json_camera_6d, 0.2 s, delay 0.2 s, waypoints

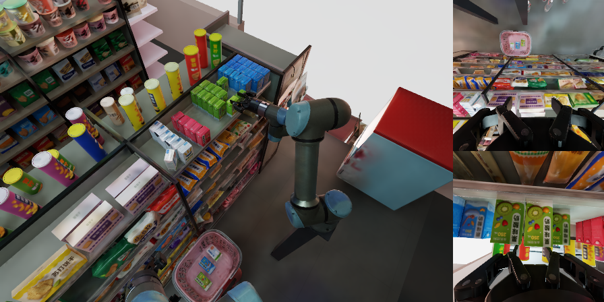R 46 -290 1282, -77 -41 49, -61 71 -36, 63. L -241 344 658, -38 21 90, -61 67 -42, 88. Camera 1055, 0 -53 -85
{"right": {"position": [0.046, -0.290, 1.282], "rotation": [0.198, 0.571, 0.797, -0.609, 0.709, -0.356], "gripper": 0.063}, "left": {"position": [-0.241, 0.344, 0.658], "rotation": [0.692, 0.711, 0.126, -0.612, 0.671, -0.419], "gripper": 0.088}}

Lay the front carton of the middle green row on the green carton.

{"right": {"position": [0.030, -0.271, 1.272], "rotation": [0.174, 0.618, 0.767, -0.620, 0.674, -0.402], "gripper": 0.063}, "left": {"position": [-0.241, 0.344, 0.658], "rotation": [0.692, 0.711, 0.126, -0.612, 0.671, -0.419], "gripper": 0.088}}
